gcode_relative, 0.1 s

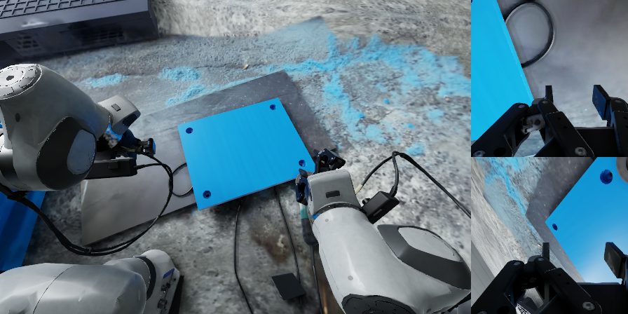R 310 -76 251, 80 -5 -60, -53 42 -74, 62. L 332 405 211, 13 0 -99, -11 99 -1, 47. Camera 104 98 728, 41 5 -91, 5 -100 -3

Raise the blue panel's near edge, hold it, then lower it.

T1 G91 G1 X-3.8 Y9.7 Z-8.2 A-1.6 B-0.6 C1.5 S56.3
T2 G91 G1 X-0.8 Y-1.3 Z-6.4 A0.1 B0.7 C0.2 S43.6
